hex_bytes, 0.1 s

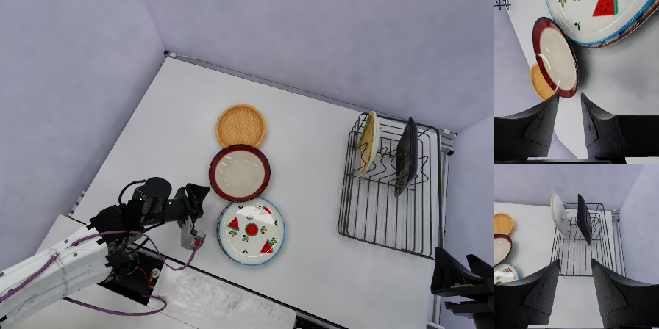R 350 416 -14, 22 25 94, 97 0 -22, 48. L -132 663 147, 74 63 23, -49 74 -46, 34. Camera 748, -1 94 34, 100 1 0

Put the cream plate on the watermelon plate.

8008008008008008007B97F080580B7F680980FA1C
